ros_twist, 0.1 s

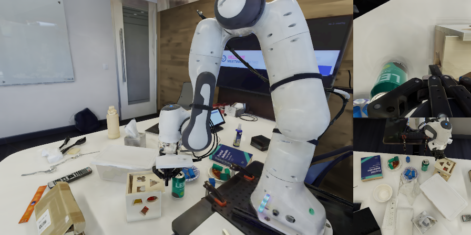R 365 170 132, 1 2 -100, 52 86 3, 0. Camera -100 559 650, 69 -64 -34, -67 -74 4

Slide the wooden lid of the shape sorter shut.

twist: {linear: {x: 0.008, y: 0.011, z: -0.001}, angular: {x: 0.00, y: 0.00, z: 0.00}}
gripper: {position: 0.000}
